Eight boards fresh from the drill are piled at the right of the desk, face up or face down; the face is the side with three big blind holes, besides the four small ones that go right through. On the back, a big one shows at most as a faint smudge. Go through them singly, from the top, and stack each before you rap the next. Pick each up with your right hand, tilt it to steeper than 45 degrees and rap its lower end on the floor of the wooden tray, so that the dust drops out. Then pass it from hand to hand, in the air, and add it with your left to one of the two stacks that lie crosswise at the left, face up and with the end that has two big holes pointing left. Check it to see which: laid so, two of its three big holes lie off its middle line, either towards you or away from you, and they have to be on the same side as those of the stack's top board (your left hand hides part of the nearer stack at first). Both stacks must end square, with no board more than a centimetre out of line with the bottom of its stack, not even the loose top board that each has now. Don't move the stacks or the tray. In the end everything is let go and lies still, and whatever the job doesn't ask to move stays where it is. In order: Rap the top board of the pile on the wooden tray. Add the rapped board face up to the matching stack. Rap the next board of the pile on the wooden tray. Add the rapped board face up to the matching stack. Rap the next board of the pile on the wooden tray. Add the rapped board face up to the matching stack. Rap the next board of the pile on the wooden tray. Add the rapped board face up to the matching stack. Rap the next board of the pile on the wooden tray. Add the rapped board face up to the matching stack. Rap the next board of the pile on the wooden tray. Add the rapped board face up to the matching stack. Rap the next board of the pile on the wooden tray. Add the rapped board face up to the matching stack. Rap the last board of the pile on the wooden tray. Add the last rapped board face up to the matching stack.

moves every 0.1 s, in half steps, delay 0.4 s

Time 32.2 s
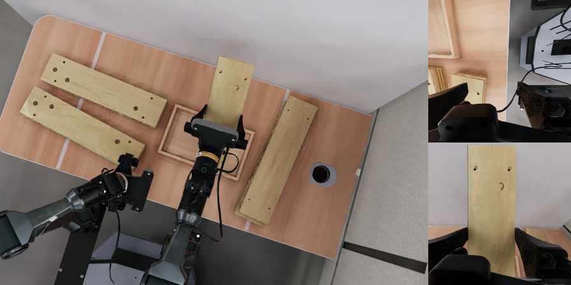C582 R503820315525542587596499473091 L436860265502600507472507404099

R489554512518496496490 L518472427482490477500
R498572507510500499490 L513466430482490477500
R499578504508500497490 L512460433479492475500
R501518504508500497490 L509454438479492473500
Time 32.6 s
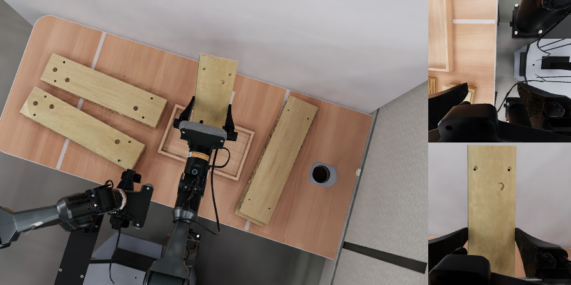C582 R496818320519521596598500480091 L442856253517599500477504403099

R503466501 L508448442479492473500
R504440499 L506444449477492474500
R504412501 L503442453474492473500
R485406486505498503490 L499440460474492473500
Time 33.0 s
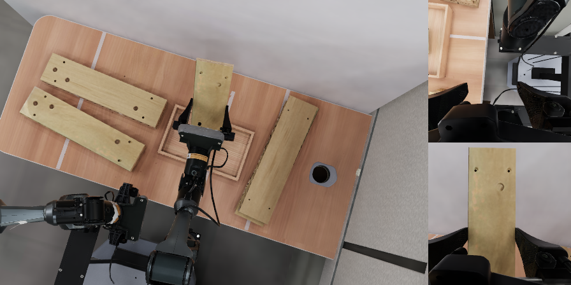C582 R495828321518516597598500482091 L444851242530595492480498402099

R465414471504494507490 L494438464474492471500
R451432455503490509490 L493442473475492475500
R448446450502488512490 L491446478477492476500
R451456453504488511490 L492452484479494480500
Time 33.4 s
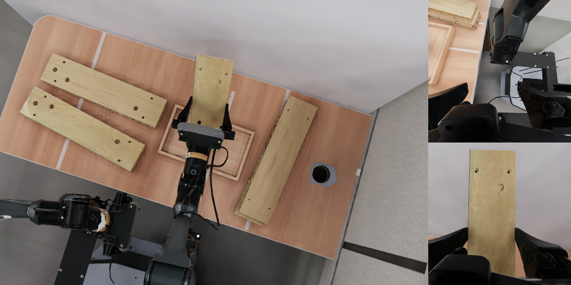C582 R495820320518517597598500482091 L444842234544588482482489402099

R450460449504486511490 L492454488481494481500
R448460445504486511490 L491454490481496481500
R446462440504484511490 L489454493482496478500
R463474459504490507490 L495466497484496484500
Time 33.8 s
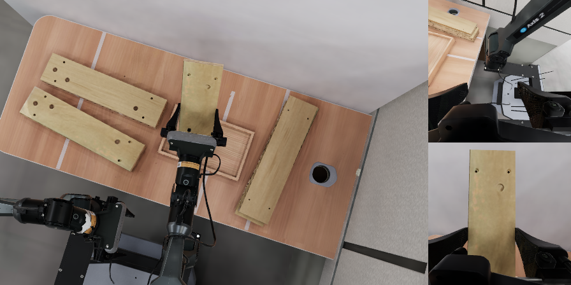C582 R486809312510519598599506488091 L442832229558577473484478404099

R465476457505488509490 L501462504486492484500
R462476449504488511490 L501456504484492482500
R455474435504484513490 L496450499482494478500
R467482452504488511490 L497460499485496482500
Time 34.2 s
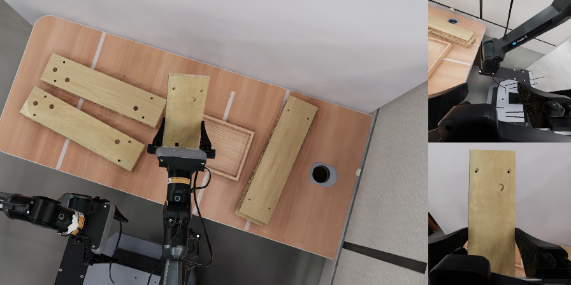C582 R478804304502519598599511496091 L439827227563570467483472406099

R468484449502488514490 L496460501487496481500
R469486443502486514490 L494454500485498480500
R464482430503484516490 L489448499482498478500
R475486449504488513490 L493458498484498484500
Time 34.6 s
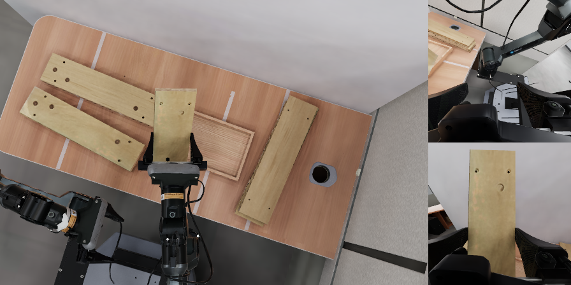C582 R471800293493517598599516504091 L437821227570562464483466408099

R479488448502488514490 L492458503484498484500
R480484439506488517490 L489454504482500485500
R479484431504486518490 L487450506482500483500
R476482426504480520490 L487448511481500481500
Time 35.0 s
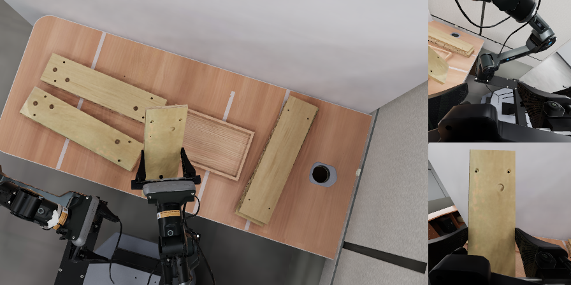C582 R466797284485516598597521512091 L435816228574555462481462409099

R470480423506476519490 L486448515481500481500
R474478433506478519490 L488452515484500484500
R474472433508474518490 L494452519482502485500
R469468430508466523490 L495450523482502485500
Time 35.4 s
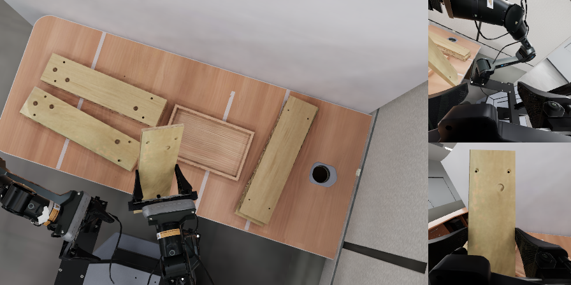C582 R463796273476513596594529519091 L433810228577546456478456413099

R474472447506474519490 L498460520485502488500
R475468456505472522490 L508460516485502488500
R471464457505468522490 L515460514485504488500
R464456455504458526490 L523458513482504485500
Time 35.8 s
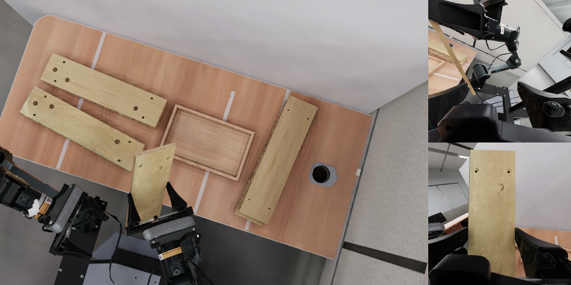C582 R459794260462508592587537533091 L430803230579537451473450418099

R465454459502460527490 L528454510482504483500
R474462473502472520490 L523462505485502486500
R477462480504476520490 L522470501487502487500
R477460482504478520490 L519478500490502489500
